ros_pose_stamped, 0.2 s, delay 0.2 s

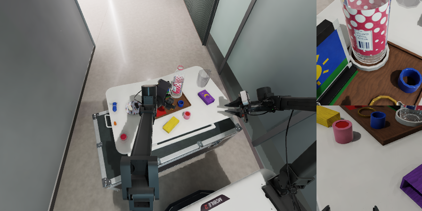R 388 -287 77, 47 81 -34, 86 -50 0, 29. L 553 6 126, 52 -68 -52, -80 -59 -3, 59. Camera 142 209 709, 52 -20 -83, -37 -93 0
right_pose: {position: {x: 0.3885, y: -0.2875, z: 0.0773}, orientation: {x: -0.711, y: -0.408, z: -0.495, w: 0.287}}
right_gripper: {position: 0.0290}
left_pose: {position: {x: 0.5532, y: 0.0061, z: 0.1264}, orientation: {x: 0.776, y: -0.401, z: 0.442, w: 0.207}}
left_gripper: {position: 0.0586}

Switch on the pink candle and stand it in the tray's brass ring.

right_pose: {position: {x: 0.3886, y: -0.2876, z: 0.0771}, orientation: {x: -0.711, y: -0.409, z: -0.495, w: 0.286}}
right_gripper: {position: 0.0303}
left_pose: {position: {x: 0.5093, y: -0.0183, z: 0.0985}, orientation: {x: 0.761, y: -0.473, z: 0.387, w: 0.219}}
left_gripper: {position: 0.0595}
